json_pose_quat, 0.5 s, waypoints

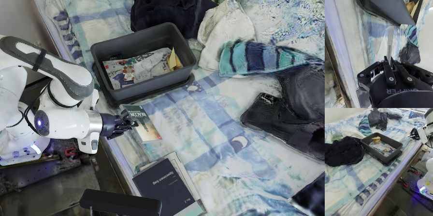R 369 -235 148, 73 4 -69, 68 7 73, 11. Camera 252 -745 1173, 20 45 -87, 92 -40 0
{"arm": {"position": [0.369, -0.235, 0.148], "rotation": [0.277, 0.618, 0.678, 0.284], "gripper": 0.011}}

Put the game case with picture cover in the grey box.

{"arm": {"position": [0.375, -0.235, 0.177], "rotation": [0.268, 0.624, 0.674, 0.290], "gripper": 0.000}}
